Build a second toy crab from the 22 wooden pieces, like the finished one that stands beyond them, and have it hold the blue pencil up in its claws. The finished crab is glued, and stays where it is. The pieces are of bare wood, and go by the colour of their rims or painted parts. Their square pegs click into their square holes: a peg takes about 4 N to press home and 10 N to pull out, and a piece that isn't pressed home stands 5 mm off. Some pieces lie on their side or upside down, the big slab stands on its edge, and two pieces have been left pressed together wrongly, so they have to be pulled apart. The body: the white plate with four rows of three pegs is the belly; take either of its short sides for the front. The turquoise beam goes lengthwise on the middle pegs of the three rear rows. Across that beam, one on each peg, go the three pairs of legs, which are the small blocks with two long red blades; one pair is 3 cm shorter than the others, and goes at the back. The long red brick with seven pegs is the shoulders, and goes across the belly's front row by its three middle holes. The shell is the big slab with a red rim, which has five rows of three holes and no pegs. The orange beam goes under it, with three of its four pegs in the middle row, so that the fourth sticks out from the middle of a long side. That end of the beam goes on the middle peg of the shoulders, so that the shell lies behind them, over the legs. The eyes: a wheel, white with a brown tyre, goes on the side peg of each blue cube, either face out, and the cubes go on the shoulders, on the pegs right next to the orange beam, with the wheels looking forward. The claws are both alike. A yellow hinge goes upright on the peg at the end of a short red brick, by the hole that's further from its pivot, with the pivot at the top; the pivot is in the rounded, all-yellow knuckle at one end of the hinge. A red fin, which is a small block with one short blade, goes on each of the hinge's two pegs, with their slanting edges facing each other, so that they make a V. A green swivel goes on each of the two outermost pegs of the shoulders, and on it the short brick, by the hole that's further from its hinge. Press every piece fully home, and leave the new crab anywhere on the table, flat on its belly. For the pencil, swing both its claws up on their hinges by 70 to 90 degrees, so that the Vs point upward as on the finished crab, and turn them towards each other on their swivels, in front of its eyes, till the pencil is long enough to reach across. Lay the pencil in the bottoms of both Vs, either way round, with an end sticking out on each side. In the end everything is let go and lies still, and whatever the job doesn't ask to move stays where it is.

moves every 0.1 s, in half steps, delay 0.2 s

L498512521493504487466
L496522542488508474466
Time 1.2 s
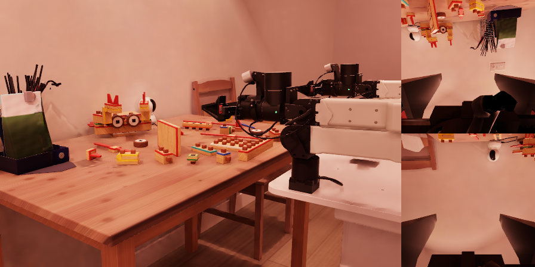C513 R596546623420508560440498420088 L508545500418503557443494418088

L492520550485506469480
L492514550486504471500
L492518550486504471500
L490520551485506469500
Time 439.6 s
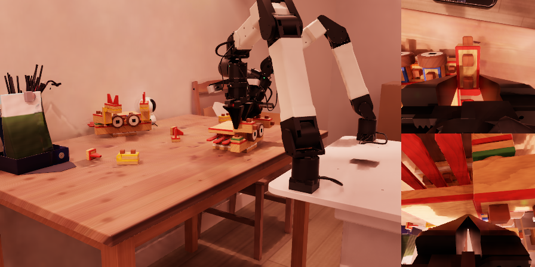C513 R539571583459573445580500439000 L532567549500600499455499411031

R513528508509502491500 L493494500
R513528508509502491500 L496496501
R513528508509502491500 L496496501
R513528508507502490500
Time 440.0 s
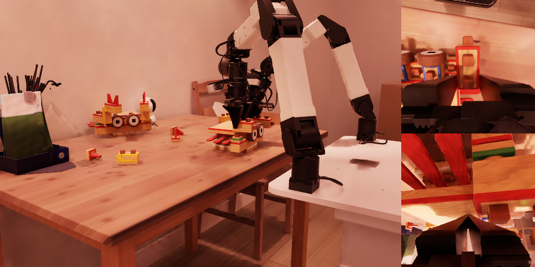C513 R539571583458573445580500439000 L532567548498600499455498411031

R513528508507502490500
R513528508507502490500
R513528508507502490500
R513528508507502490500
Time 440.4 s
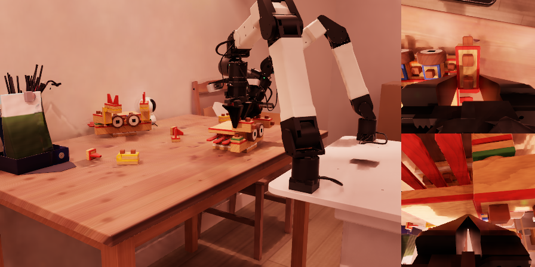C513 R539571583459573445580500439000 L531566549498600499455498410031

R513528508509502491500 L500504503
R513528508509502491500 L496510505
R513528508507504490500 L496512505
R513528508507504490500 L498512504
R513528508509502491500 L500510503
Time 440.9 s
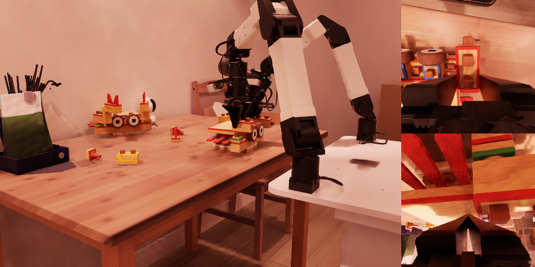C513 R539571583458573445580500439000 L531567549498600499455498410031

R513528508509502491500 L500510503
R513528508507502490500 L498510501
R513528508507502490500 L500510500
R513528508507502490500 L500510500
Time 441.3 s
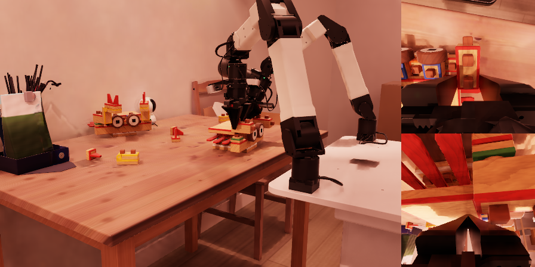C513 R539571583458573445580500439000 L531568550498600499455498410031

R513528508507502490500 L502510499
R513528508507502490500 L500512497
R513528508509502491500 L500512497
R513528508509502491500 L500512500
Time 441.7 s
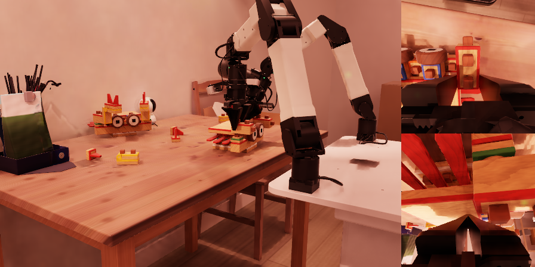C513 R539571583459573445580500439000 L531569550498600499455498410031

R513528508507502490500 L500514500
R513528508507502490500 L500518500499502498490
R513528508507502490500 L500522497496502498490
R513528508507502490500 L502522499
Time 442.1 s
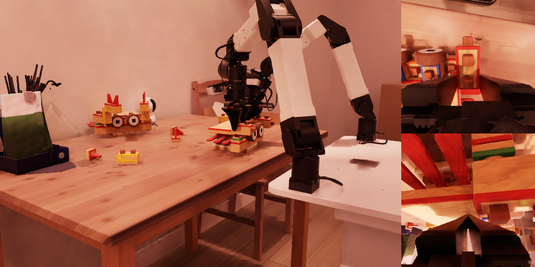C513 R539571583459573445580500439000 L531569550498600499455498410031

R513528508507502490500 L502520499
R513528508509502491500 L502520499
R513528508509504491500 L502520499
R513528508509504491500 L502520499
R513528508507502490500 L500520497
R513528508509502489500 L500520497
R514528509509502489500 L503520498
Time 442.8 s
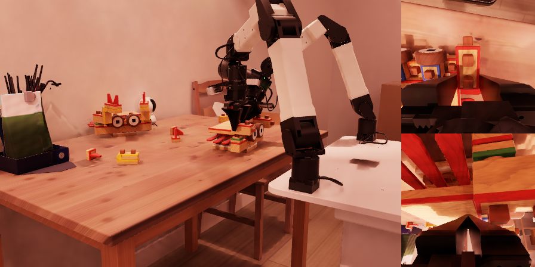C513 R539571583458573445580500439000 L531569550498600499455498410031

R513528508507502490500 L503520498
R513528508507502490500 L502520499
R513528508509502491500 L500520497
R513528508509502491500 L500520497
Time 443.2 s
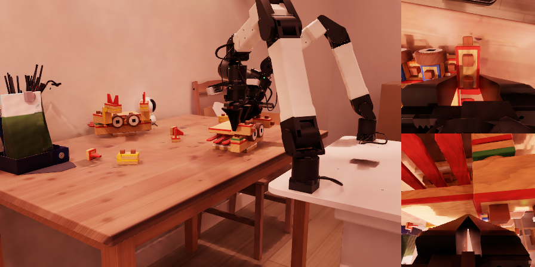C513 R539571583459573445580500439000 L531569550498600499455498411031

R513528508507502490500 L502520499
R513528508507502490500 L502506499
R513528508507502490500 L502490499499502498490
R513528508507502490500 L502488499
R513528508509502491500 L500488497
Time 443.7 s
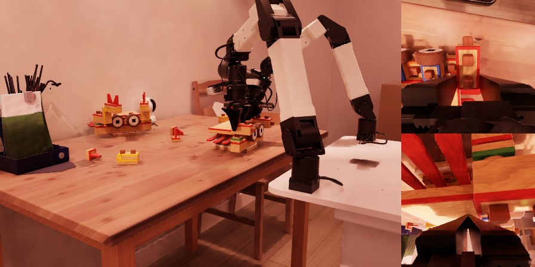C513 R539571583459573445580500439000 L531569550498600499455498411031

R513528508509502491500 L502496496
R513528508509504491500 L502500496
R513528508507502490500 L502504499
R514528509507502490500 L502508499
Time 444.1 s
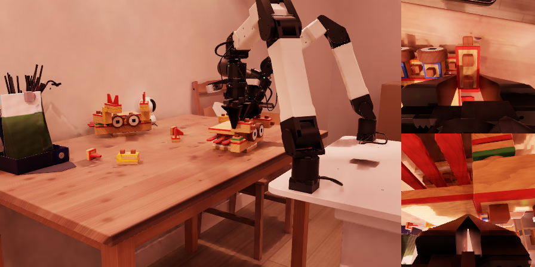C513 R539571583458573445580500439000 L531567550498600499455498411031

R513528508507502490500 L503508500
R513528508507502490500 L501508502
R513528508507502490500 L501508502
R513528508507502490500 L501510502
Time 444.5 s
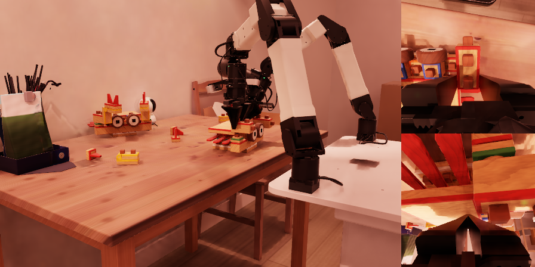C513 R539571583459573445580500439000 L531568550498600499455498411031

R513528508507502490500 L503510500
R513528508509502491500 L502512499
R513528508509502491500 L502512499
R513528508509502491500 L502512499
R513528508507502490500 L502514499
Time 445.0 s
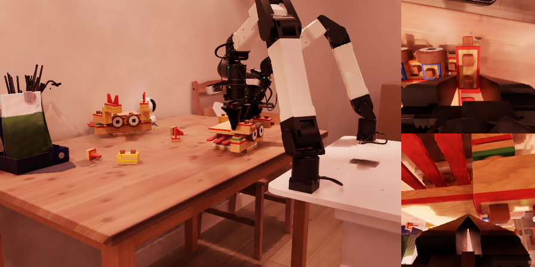C513 R539571583459573445580500439000 L531569550498600499455498411031

R513528508507502490500 L502516499
R513528508507502490500 L503518498
R513528508509502491500 L503518498
R513528508509502491500 L503512498
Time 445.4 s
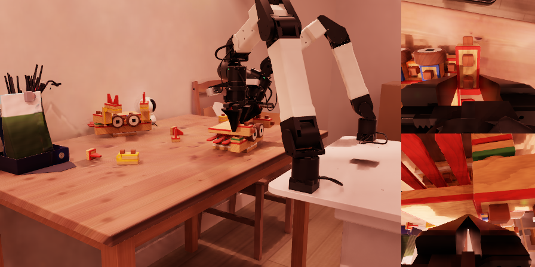C513 R539571583459573445580500439000 L531570550498600499455498411031

R513528508509502491500 L503510498
R513528508507502490500 L502510496
R513528508507504490500 L502510496
R513528508507502490500 L503510498
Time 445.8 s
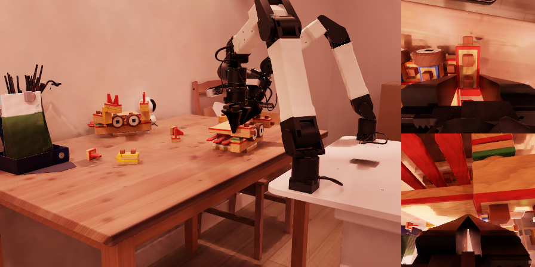C513 R539571583459573445580500439000 L531571550498600500455498411031

R513528508509502491500 L503508498
R513528508509502491500 L503506498
R513528508507502490500 L502504499
R513528508507502490500
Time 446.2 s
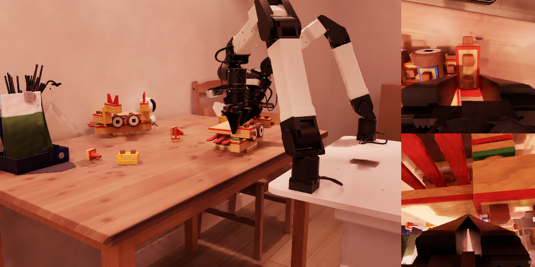C513 R539571583458573445580500439000 L531572550498600499455498411031

R513528508507502490500
R513528508507502490500
R513528508509502491500
R513528508509502491500
R507518507508502494500 L502504499
R505508506505502496500 L502508499
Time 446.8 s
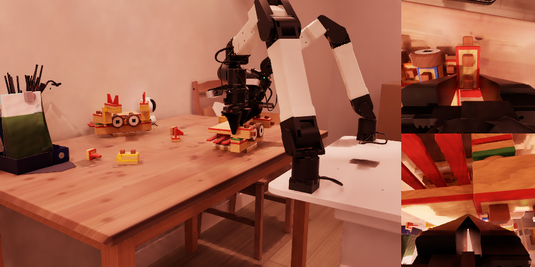C513 R539571582459573445580500439000 L531572550498600499455498411031

R501500504504500499500 L502508499
R497490502502500503500 L502508499
R497492502 L500502500
R498494504 L500498500
R500496503 L500498500500500500516
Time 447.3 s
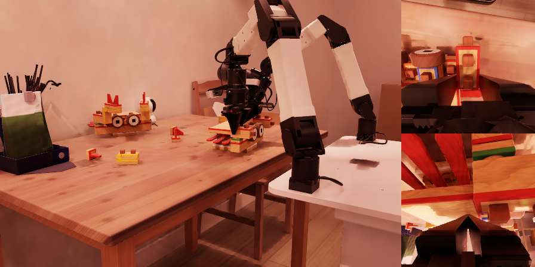C513 R539571582459573446580500439000 L531572550498600499455498411031

R500494503 L500500500500500500516
R500496503 L500498503501500502510
R500496503 L498494504
R500496503 L495494504
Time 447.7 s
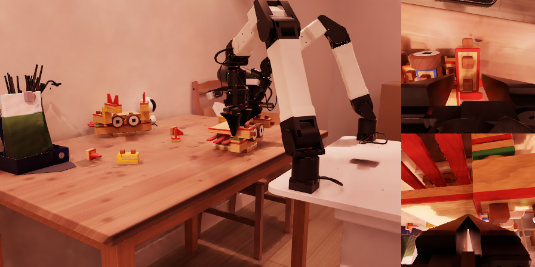C513 R539571583459573446579500439000 L531573549499600498455498411045

R498496501 L495494504
R498468511501504502500 L497462502
R500440520503506500500 L497432502
R497442544503518500500 L487428482508494501500
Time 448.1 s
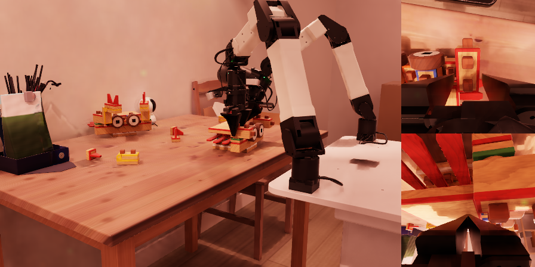C513 R539570583459574447579501439000 L531572550499600498455498411045

R499464563502526496500 L479442464514488502500
R499484560501526494500 L478458466516488501500
R496486560502526496540 L475462469520488503500
R495486565503530498540 L470464462525486504500
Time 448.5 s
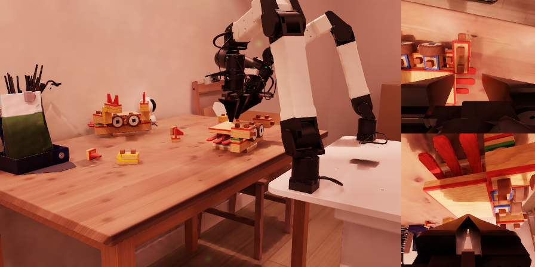C513 R539562592453576455571502430000 L528560546497600505459503409045

R493488559502526499540 L472466468524486505500
R493490562501528502540 L468466469523486508500
R492490567501530502540 L466464463526486508500
R492490560501526502526 L469466468523490508500
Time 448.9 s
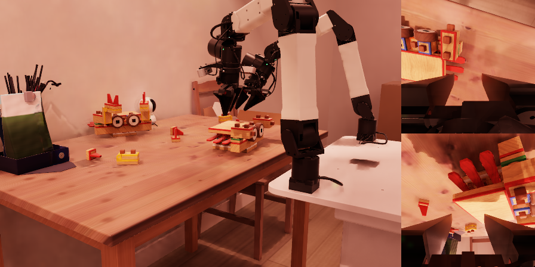C513 R540561604449579466558502419052 L523553538493598518468515406045

R492492560501528502509 L468464469523490511500
R489494567501530502500 L466460463524488512500
R492494560502526503500 L469462468521490512500
R492496560502528503500 L469462468521490515500
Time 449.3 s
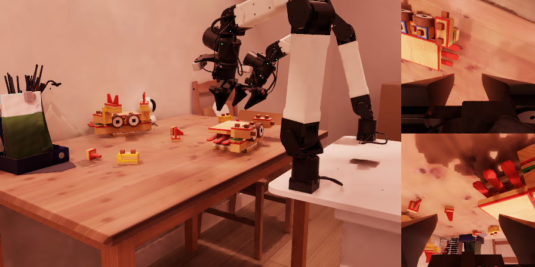C513 R540561615444580477542503409085 L517547531486594530476526407045

R491500566501530504500 L466460463525488517500
R492502560500528503500 L468462469522490516500
R492504560500528503500 L468462469518492519500
R491504566501530504500 L465458461520490520500
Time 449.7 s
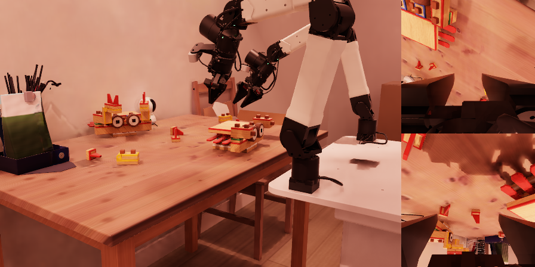C513 R540561628441580491522506403085 L509540522472587541483537409045

R490502561502526506500 L467460465518490519500
R489502563502528506500 L467458467517492520500
R488504568500530507500 L463456463518492524500
R490502561500528507500 L468458466515492524500
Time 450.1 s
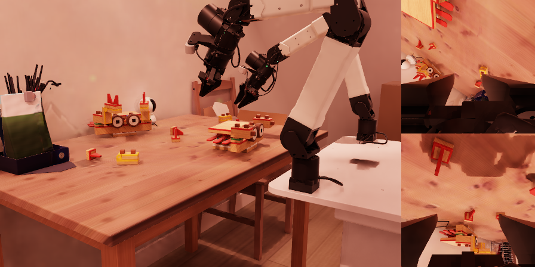C513 R540563638440580502505507400085 L503534514460579547485545412045

R491504563500530507500 L471460469514492522500
R489506570501532509500 L468458466512492523500
R490506561501526509500 L474466474510494520500
R490506561501528509500 L487478492507500513500
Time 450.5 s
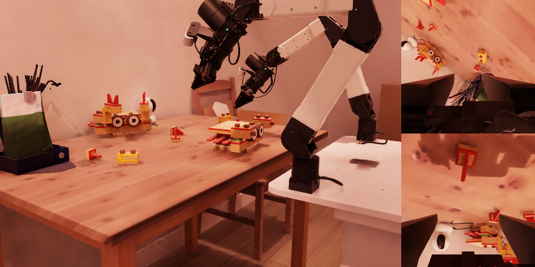C513 R539565648440579513488507401085 L498528507448570549486549414045

R489508570501530509500 L495488504505504506500
R490506561501526509500 L499490506504504505500
R493508562503528510500 L498490504
R489512570502532513500 L498492504
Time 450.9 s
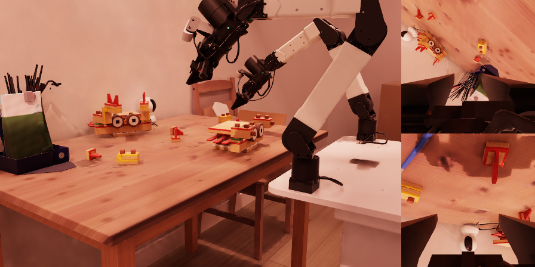C513 R539568661442577526468508406085 L495526505444566550485551415045

R490510561503526510500 L498490504
R493512562501528512500 L500492503
R490514569502530513500 L500496503
R493512562503526510500
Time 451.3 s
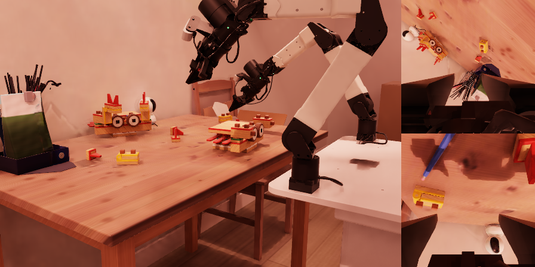C513 R538571670444574536453507412085 L495525505443565551484552416045

R495514558503526510500
R491514556502524513500
R493518555501524512500
R495512541501518509500
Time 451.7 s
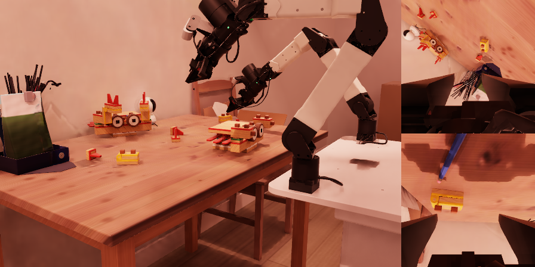C513 R537575680447571545439505421085 L495525505443564551483552416045

R491508531503512508500
R490510527503508508500
R490512524502508506500
R492508520502506506500
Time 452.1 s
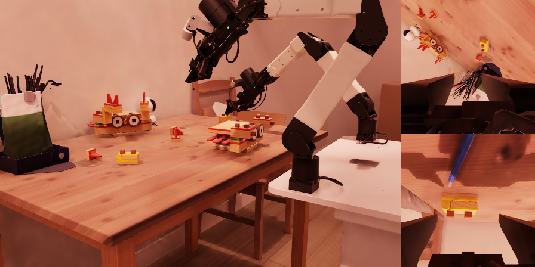C513 R537579686450570551431503428085 L495525505443564551483552416045

R491506519502506506500
R491506519502506506500
R493508517504506505500
R493506517504504505500
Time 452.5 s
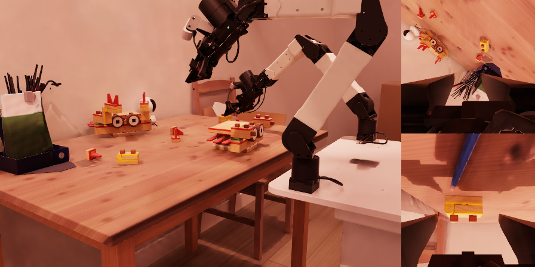C513 R536581689450569553428502430085 L495525505443564551483552416045

R493502515
R494498509
R495498506
R495498506
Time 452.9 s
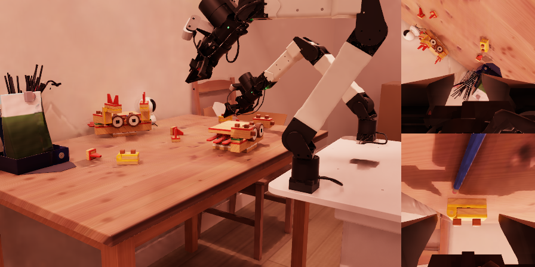C513 R536583691451568555427503432085 L495525505443564551483552416045

R494498505
R495498504
R498498504
hold
hold
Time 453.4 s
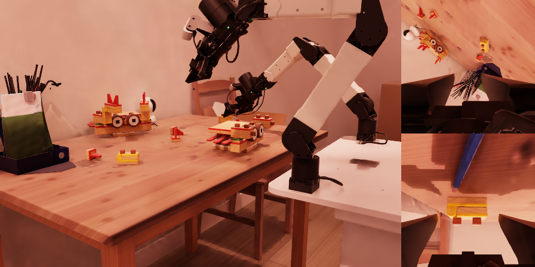C513 R535583692450567555427502432085 L495525505443564551483552416045

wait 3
R487516512
R474532526
R477538526
R482532520
